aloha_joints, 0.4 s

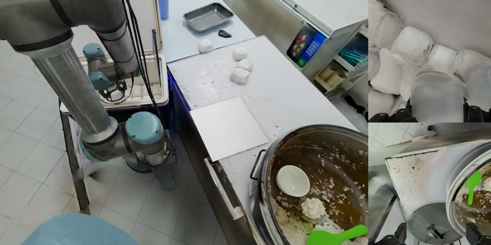R joints 46 -126 109 -96 -71 -41, 378 -370 684, 48 -2 -88, 1 100 -2, 88. L joints 183 -73 139 -156 -90 -12, -150 680 205, 0 0 -100, -97 -25 0, 63. Camera 62 2 1009, 12 47 -88, 97 -24 0
[3.191, -1.276, 2.431, -2.729, -1.570, -0.203, 0.72, 0.800, -2.195, 1.907, -1.668, -1.245, -0.709, 1.00]

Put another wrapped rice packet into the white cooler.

[3.191, -1.243, 2.436, -2.765, -1.569, -0.204, 0.34, 0.800, -2.195, 1.907, -1.668, -1.245, -0.709, 1.00]
